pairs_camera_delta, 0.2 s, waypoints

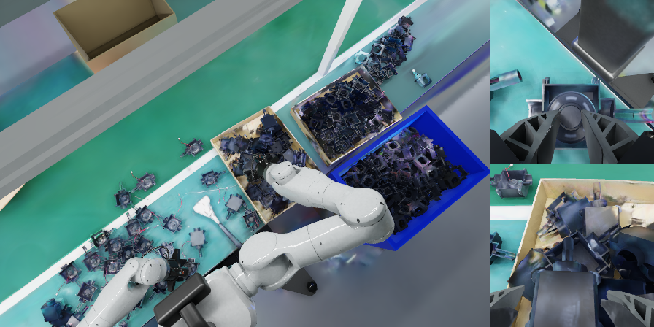R 34 10 1184, -43 -19 89, 78 -57 25, 70. L -227 421 1141, 41 31 86, -11 95 -29, 17. Camera 1260, 0 -29 -96

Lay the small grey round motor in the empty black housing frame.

R: position x=-1 y=+1 z=+8 rotation rx=-0.1 ry=+0.0 rz=+0.1 grip=+1 | L: position x=+2 y=+2 z=+4 rotation rx=+0.0 ry=+0.2 rz=+0.2 grip=-17
